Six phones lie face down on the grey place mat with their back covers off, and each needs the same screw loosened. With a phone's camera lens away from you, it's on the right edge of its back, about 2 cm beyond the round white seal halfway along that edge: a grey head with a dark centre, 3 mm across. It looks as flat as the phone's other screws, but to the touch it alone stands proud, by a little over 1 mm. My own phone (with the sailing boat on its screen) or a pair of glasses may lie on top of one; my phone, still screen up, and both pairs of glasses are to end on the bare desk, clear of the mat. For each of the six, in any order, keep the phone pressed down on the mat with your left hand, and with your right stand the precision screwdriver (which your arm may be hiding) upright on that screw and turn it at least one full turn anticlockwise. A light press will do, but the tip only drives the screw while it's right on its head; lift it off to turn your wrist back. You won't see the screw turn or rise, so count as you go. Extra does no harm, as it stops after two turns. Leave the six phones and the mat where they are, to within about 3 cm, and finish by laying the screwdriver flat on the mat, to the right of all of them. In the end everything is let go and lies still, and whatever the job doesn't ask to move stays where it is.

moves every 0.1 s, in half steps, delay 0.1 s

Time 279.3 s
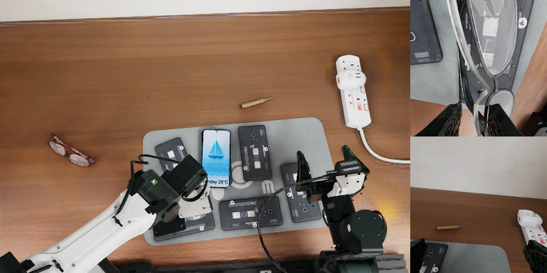C570 R563678309487508599599495514087 L479706277501600500524499403020

hold
L498498510500492500500
L497498516500484500500
L495494537500462500500
L488496554497444501500
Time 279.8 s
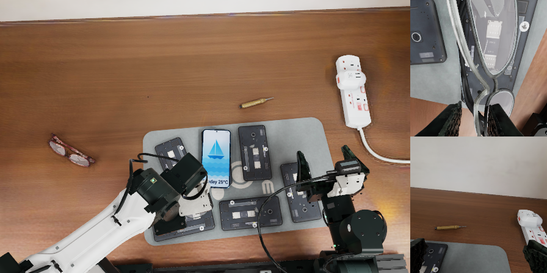C570 R563678309487508599599495514087 L479704280503600501530500405020

L481498568497426503500
L474500574497416503500
L469500576497410503500
L462500577495406502500
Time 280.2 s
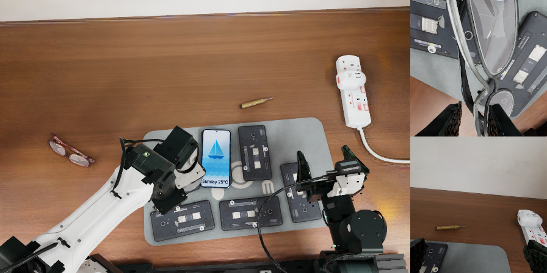C570 R563678309487508599599495514087 L476702293503600502566500425020

L456504577495406502500
L451506577496406500500
L444508574496406500500
L440510572495406502500
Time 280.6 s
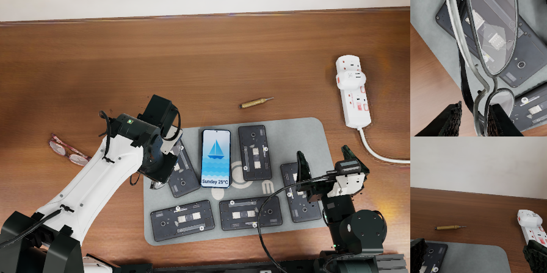C570 R563678309487508599599495514087 L468701307502600503594499465020

L434514567495406502500
L430516566495406502500
L421518562496404500500
L416520562496404500500
